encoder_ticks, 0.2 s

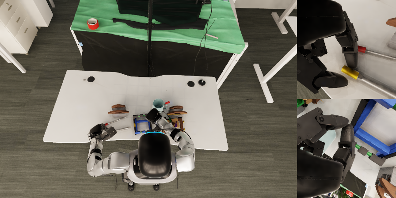R joints -33 -21 51 23 -64 -2 4, 318 -19 36, 18 -10 -98, 52 85 1, 0, tips 5 82 125, 4 88 122, -44 44 62. L joints 5 44 -13 23 14 4 8, 244 282 12, 7 -31 -95, -97 -25 1, 21, tips 17 -67 129, 16 -92 131, -33 -36 59. Camera -133 37 1129, 50 -3 -87, -1 -100 2
1677,1813,2629,2311,1322,2030,2099,0,5,82,125,4,88,122,-44,44,62,2105,2551,1903,2307,2205,2096,2144,21,17,-67,129,16,-92,131,-33,-36,59

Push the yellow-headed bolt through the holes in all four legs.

1677,1813,2629,2311,1322,2030,2099,0,5,81,126,4,88,122,-44,44,62,2105,2550,1902,2304,2206,2098,2144,28,17,-68,129,16,-91,131,-33,-36,59
